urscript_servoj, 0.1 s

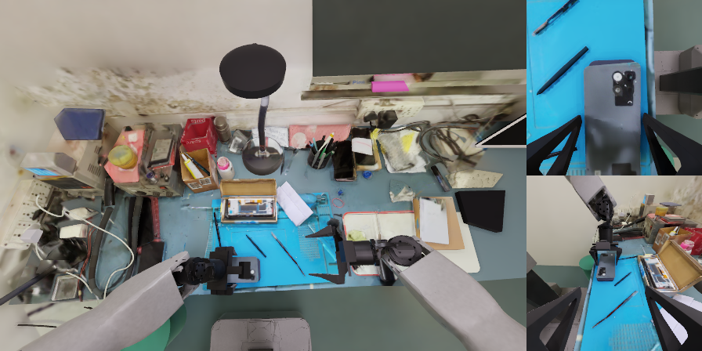R joints -13 -47 46 76 -30 23 60, 447 -167 181, 0 95 -31, 100 0 0, 89. L joints 27 35 -74 -78 0 23 38, 417 61 28, 0 -39 -92, -100 1 -1, 86. Torso joints -72. Base. Head 0 63. Camera 415 -54 774, 41 1 -91, -2 -100 -3
servoj([-0.2269, -0.8121, 0.8112, 1.3319, -0.5276, 0.3966, 1.0488]) # right
rq_move(2) # right
servoj([0.4666, 0.6163, -1.2922, -1.3677, 0.0005, 0.4016, 0.6585]) # left
rq_move(11) # left
set_torso([-0.072])
set_base([0.000, 0.000, 0.0000])
set_head([-0.0005, 1.1017])

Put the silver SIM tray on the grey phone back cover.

rq_move(0) # right
servoj([0.4670, 0.6297, -1.2922, -1.4212, 0.0003, 0.4300, 0.6703]) # left
rq_move(16) # left
